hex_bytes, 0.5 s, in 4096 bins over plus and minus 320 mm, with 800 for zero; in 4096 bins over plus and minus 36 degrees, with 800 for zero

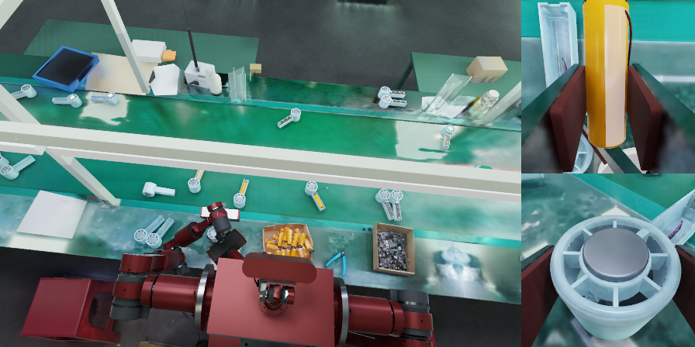R -178 1358 406, -57 50 65, 75 -1 66, 57. L -137 1309 471, 2 98 21, 100 0 -8, 21. Camera 1406, 2 88 47, 100 -2 0

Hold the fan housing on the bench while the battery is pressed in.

8008008008008008006AA7F47138DF807808823E3B
